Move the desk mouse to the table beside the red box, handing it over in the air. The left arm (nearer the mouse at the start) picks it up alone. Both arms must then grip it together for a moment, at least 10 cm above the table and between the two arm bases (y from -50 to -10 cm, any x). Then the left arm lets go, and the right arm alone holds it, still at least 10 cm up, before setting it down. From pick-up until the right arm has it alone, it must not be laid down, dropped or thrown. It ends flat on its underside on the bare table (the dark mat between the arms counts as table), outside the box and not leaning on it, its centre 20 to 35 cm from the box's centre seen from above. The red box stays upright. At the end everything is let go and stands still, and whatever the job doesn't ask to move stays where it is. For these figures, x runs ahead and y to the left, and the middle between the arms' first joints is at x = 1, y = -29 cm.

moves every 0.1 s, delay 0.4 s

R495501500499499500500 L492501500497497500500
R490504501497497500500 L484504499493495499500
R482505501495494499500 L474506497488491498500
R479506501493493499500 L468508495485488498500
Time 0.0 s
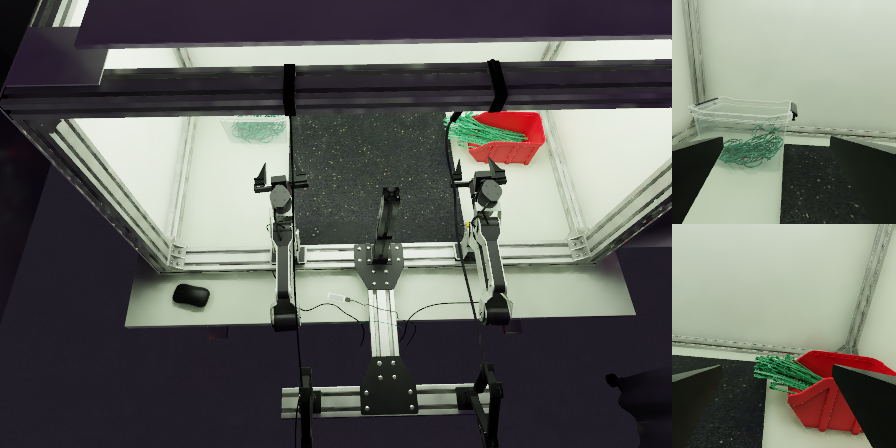C563 R609798458502508600599489499088 L456796455491504600599496509088

R475507500492492499500 L464508493484487497500
R476507500492492498500 L462509490483487496500
R483506500494494499500 L475506493489491497500
R485506499494495499500 L476507491491492496500
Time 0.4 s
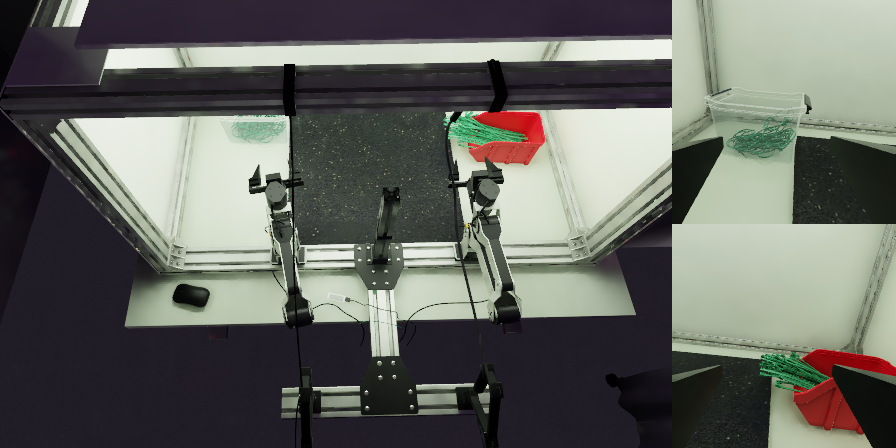C563 R606798458499511599599488502088 L449797454483514598598496518088

R483507498494495499500 L472510487489491496500
R484505498495495500500 L473509488490490496500
R484506498494495500500 L475508486490491495500
R484506498494495499500 L472510482489492494500
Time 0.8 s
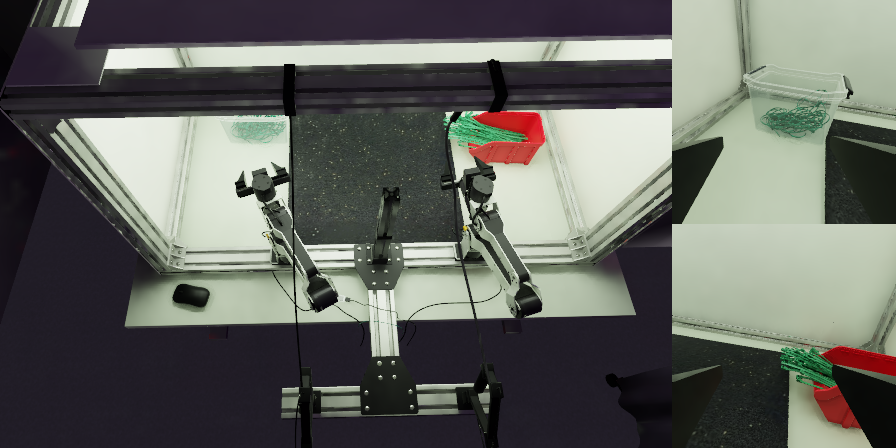C563 R598799458492518598598486511088 L437798452471530591595497532088

R485505498495495499500 L473509483490491495500
R485506497494495499500 L474510481491491494500
R484506496494495499500 L474512477490491493500
R484505496494495499500 L474511476491490493500
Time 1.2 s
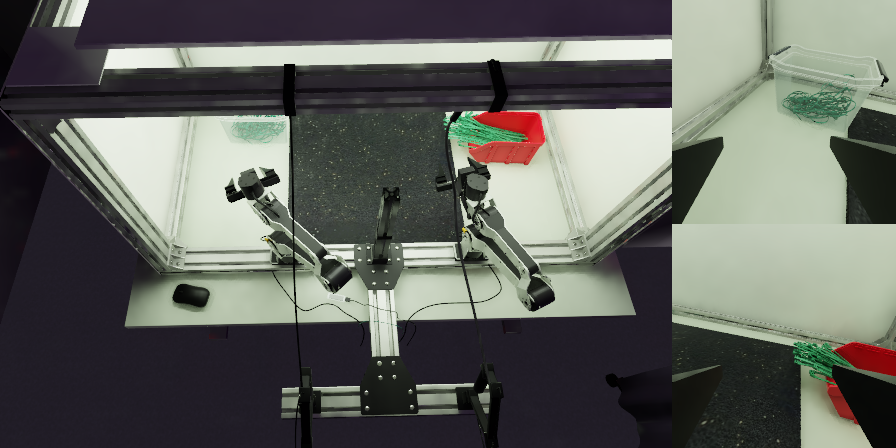C563 R593801457487524596598486517088 L427801446463543582591497542088

R485506496494495499500 L477511475491491493500
R485506495494495499500 L478512472491492493500
R485505495495496499500 L479512472492491492500
R485505495495495498500 L481512470492491491500
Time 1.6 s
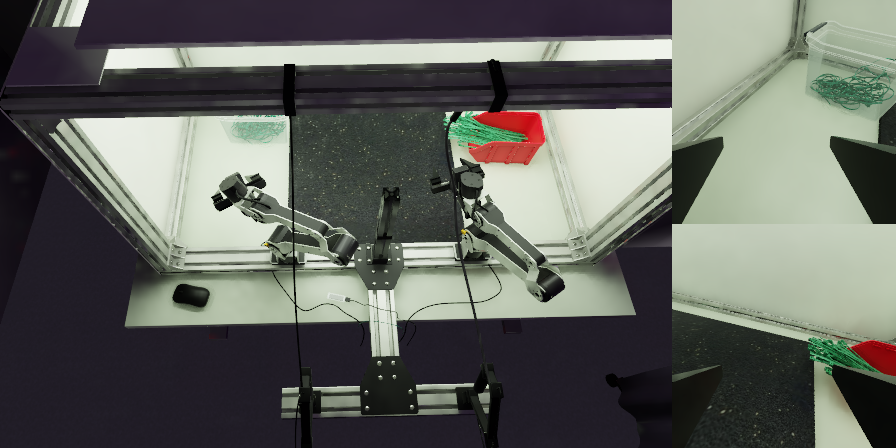C563 R588802456481530594596486524088 L417804439457556571585498553088

R484505494494495498500 L483512468492491491500
R485506494494495499500 L484511467493491492500
R484505494495495499500 L487512466493491492500
R485506493495495499500 L490512464492490491500
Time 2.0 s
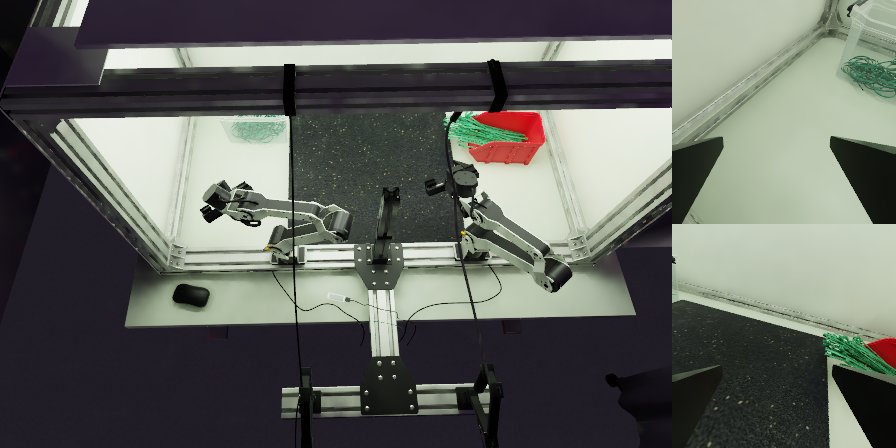C563 R583803455476535591594486530088 L408808428454567559578499562088

R485506493494495498500 L491512465492491491500
R486506493494495498500 L493512464493491491500
R486505493495495498500 L495513462494490490500
R486505492495496499500 L497512464494490490500
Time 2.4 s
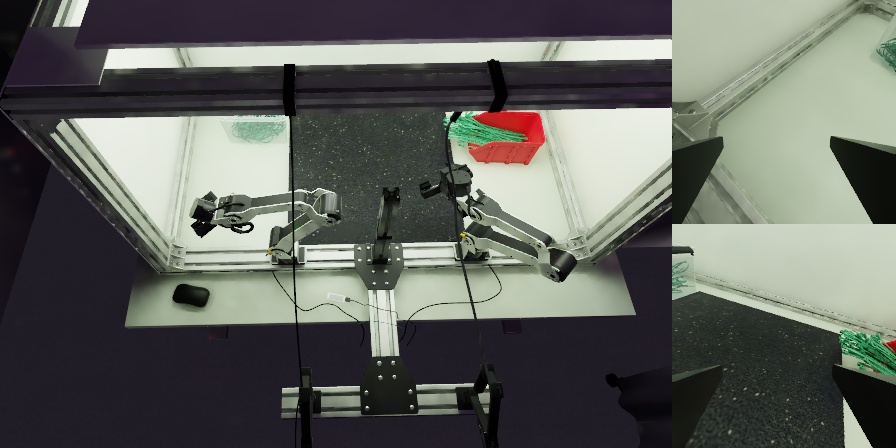C563 R577804453471541587592487537088 L403811415455576546571499571088

R486505491494496499500 L498511464494491490500
R485505491494495498500 L499511464494491490500
R487505492495495498500 L499511467494491490500
R486506490495495498500 L499511467494491489500
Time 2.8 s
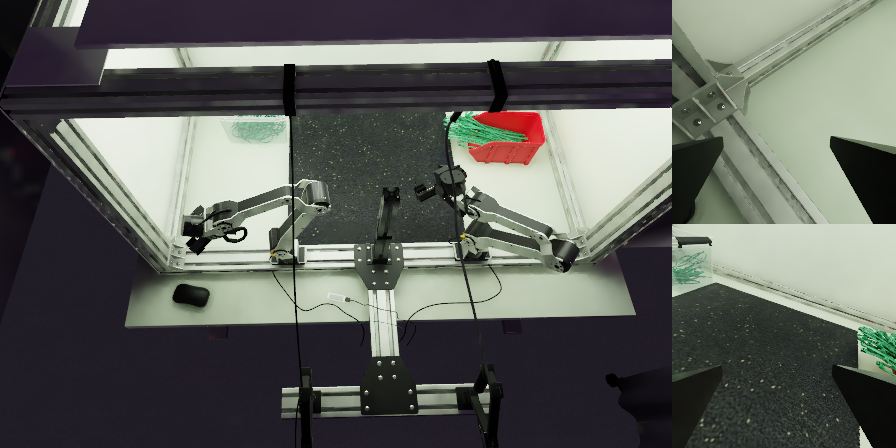C563 R572806450466546582589488543088 L400815402459585533561499579088

R485506489494495498500 L498511464494490488500
R487505490495495498500 L499510470496492490500
R488505490495495498500 L496510472496491489500
R487506489493494498500 L494511468495489487500
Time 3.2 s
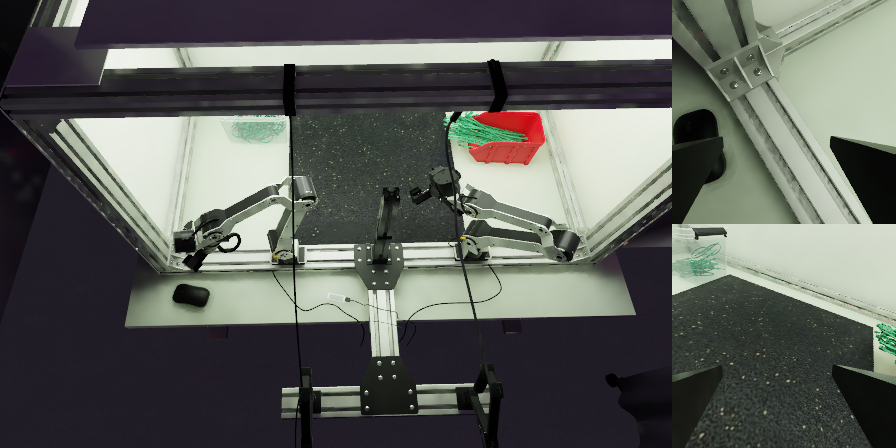C563 R567807447463552577587490549088 L399818388466592521551499586088

R490504492495496499500 L495508477497492490500
R493503494495496499500 L493509481498493490500
R492504492494495498500 L489510478497491488500
R491504491493494498500 L483512477497490488500
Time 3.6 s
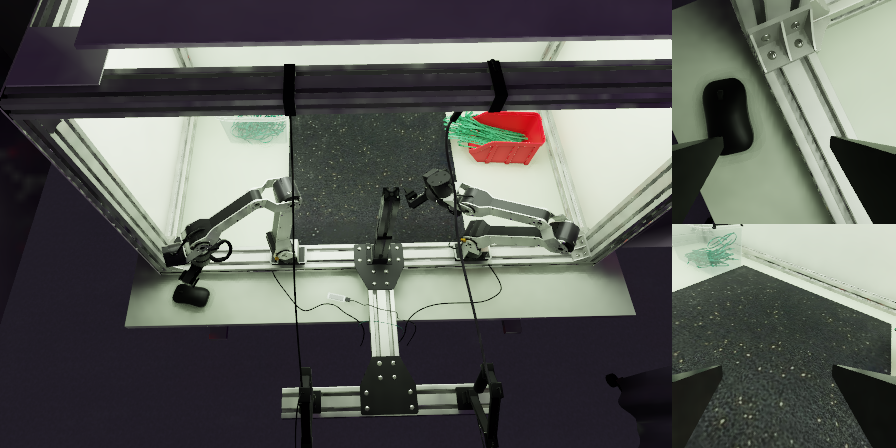C563 R562808443459557571583491555088 L397821376477597510540500592088

R491504491493494498500 L482512483498492489500
R495503495496496498500 L489509491499496493500
R496503496496496498500 L490508494499498495500
R496503495495496498500 L491507495499497495500
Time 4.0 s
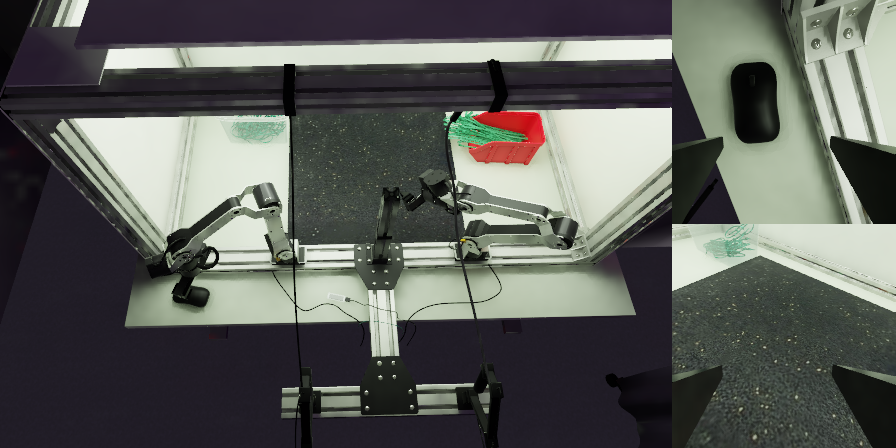C563 R559809440455562564579495561088 L392824367489599504529500596088

R497503496496497498500 L490506496499498496500
R497502496497497498500 L492506498500499497500
R498503497497497498500 L493505499
R498502498498498499500 L495505499
